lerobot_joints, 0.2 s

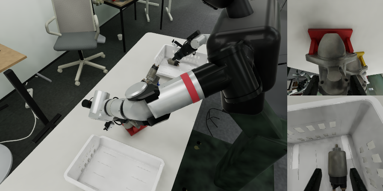R joints -4 -37 -10 -81 -45 34 -97, 348 -478 84, 62 -8 -78, -14 -99 -1, 49. L joints -69 48 -72 -43 126 67 33, 387 208 129, -16 -55 -82, 92 -39 8, 53. Camera 41 691 913, 31 -61 -73, -89 -45 0
{"right_j1.pos": -4.3, "right_j2.pos": -37.2, "right_j3.pos": -10.1, "right_j4.pos": -81.4, "right_j5.pos": -44.7, "right_j6.pos": 34.0, "right_j7.pos": -96.8, "right_grip.pos": 55, "left_j1.pos": -68.7, "left_j2.pos": 48.2, "left_j3.pos": -71.6, "left_j4.pos": -42.6, "left_j5.pos": 126.0, "left_j6.pos": 66.8, "left_j7.pos": 33.3, "left_grip.pos": 59}

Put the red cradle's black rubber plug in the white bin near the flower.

{"right_j1.pos": -4.4, "right_j2.pos": -37.3, "right_j3.pos": -10.1, "right_j4.pos": -81.7, "right_j5.pos": -44.7, "right_j6.pos": 34.1, "right_j7.pos": -96.8, "right_grip.pos": 54, "left_j1.pos": -68.7, "left_j2.pos": 48.2, "left_j3.pos": -71.6, "left_j4.pos": -42.6, "left_j5.pos": 126.0, "left_j6.pos": 66.8, "left_j7.pos": 33.3, "left_grip.pos": 13}
